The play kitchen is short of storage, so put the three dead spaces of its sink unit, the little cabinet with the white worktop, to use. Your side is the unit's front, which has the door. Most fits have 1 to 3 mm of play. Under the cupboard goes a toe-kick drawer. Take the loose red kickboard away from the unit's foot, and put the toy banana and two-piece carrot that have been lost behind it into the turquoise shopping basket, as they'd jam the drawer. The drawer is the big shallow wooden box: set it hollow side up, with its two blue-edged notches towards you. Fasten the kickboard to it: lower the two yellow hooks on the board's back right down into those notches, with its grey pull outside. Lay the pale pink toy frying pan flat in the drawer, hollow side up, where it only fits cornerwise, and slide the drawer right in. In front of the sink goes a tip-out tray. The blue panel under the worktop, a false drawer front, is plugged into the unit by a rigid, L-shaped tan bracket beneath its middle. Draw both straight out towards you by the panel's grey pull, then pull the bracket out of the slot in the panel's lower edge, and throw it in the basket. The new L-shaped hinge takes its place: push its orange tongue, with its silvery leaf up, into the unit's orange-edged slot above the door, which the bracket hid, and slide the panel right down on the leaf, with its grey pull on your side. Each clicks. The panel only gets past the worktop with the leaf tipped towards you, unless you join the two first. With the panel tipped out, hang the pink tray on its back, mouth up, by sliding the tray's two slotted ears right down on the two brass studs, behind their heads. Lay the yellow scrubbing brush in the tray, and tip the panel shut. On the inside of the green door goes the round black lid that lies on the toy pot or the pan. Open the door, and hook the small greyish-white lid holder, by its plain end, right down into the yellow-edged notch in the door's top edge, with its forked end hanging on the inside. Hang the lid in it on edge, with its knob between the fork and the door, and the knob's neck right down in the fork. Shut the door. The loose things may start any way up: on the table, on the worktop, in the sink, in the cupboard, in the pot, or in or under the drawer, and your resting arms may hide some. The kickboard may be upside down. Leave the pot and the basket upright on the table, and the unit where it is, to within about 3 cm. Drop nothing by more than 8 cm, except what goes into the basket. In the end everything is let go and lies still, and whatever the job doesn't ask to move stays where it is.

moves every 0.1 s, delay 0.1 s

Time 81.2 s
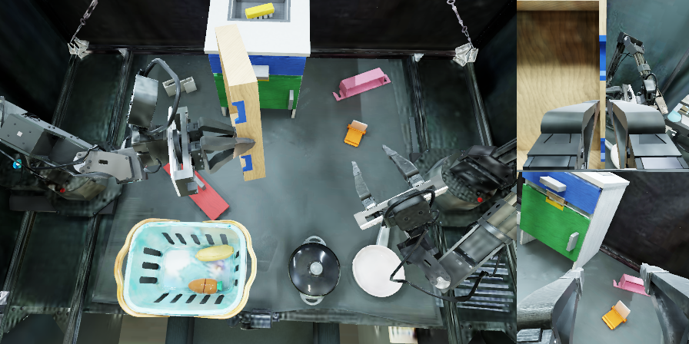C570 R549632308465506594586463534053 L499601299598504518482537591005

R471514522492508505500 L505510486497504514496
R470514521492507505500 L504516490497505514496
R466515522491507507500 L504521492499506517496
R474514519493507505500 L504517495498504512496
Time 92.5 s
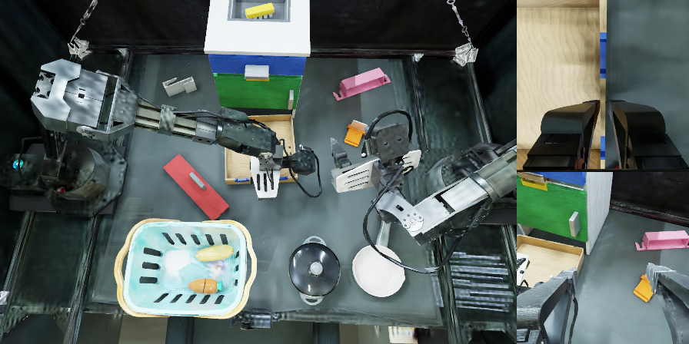C570 R544637320478538590596492527063 L500691312497600499495501600005

L505494503499496498496
L504495503499496498496
L504494503499496498496
L504495502499496498496
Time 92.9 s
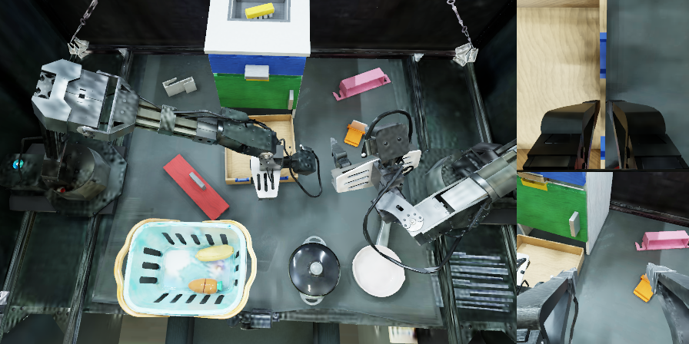C570 R544637320478538590596492527063 L500691312497600499495501600005

L504495502499496498496
L505495502499496497496
L505494502499497497496
L504495502499497498496
L503495502499497498496
L504494502499497498496
L504494502499497498496
L504494502498496497496
L504495502499497497496
L504495501499497498496
L503495502499497498496
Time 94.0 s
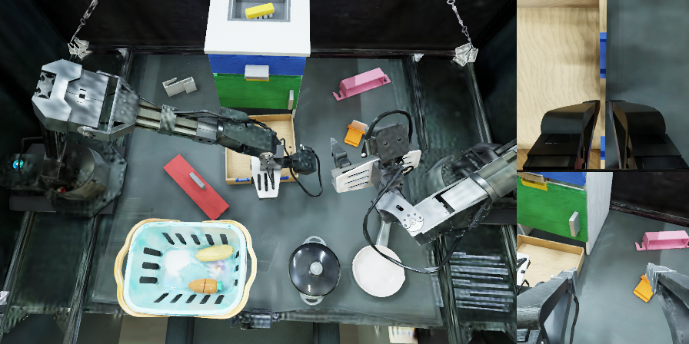C570 R544637320478538590596492527063 L500691312498600499495501600005

L503495502499497498496
L504494502498496498496
L503495502498497498496
L504495501499497498496
L504495502499497498496
L504495502499497498496
L504495502499497497496
L504495502499497497496
L504495501499497498496
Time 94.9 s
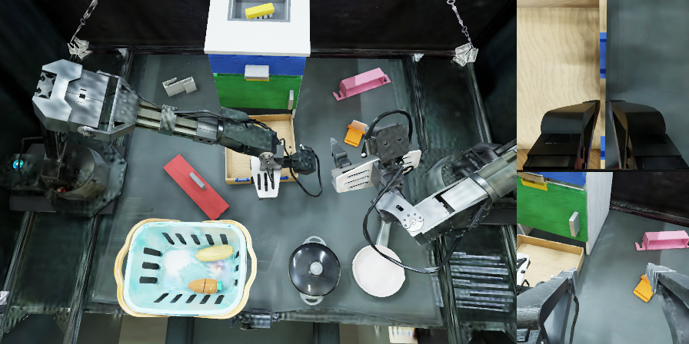C570 R544637320478538590596492527064 L500691312497600499495501600005

L503495501499497498496
L503495501499497498496
L503495501499497498496
L503495501499497498496
L502494504499497498496
L501494506499497498496
L501494510499497498496
L502494513499497498496
